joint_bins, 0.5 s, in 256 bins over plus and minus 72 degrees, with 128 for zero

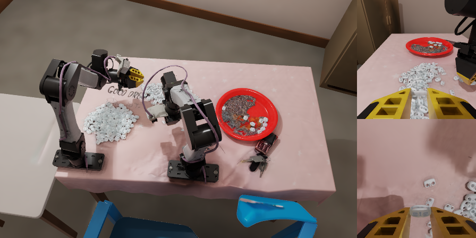R joints 25 77 43 -48 -9 -90, 201 -108 63, 7 21 -98, 90 41 15, 20. L joints -8 105 45 32 79 26, 330 20 148, 3 -100 -9, -100 -4 2, 16. Camera -462 -222 1162, 52 6 -85, 10 -99 0

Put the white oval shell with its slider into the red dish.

76 127 101 164 48 145 35 112 126 128 116 131 137 28
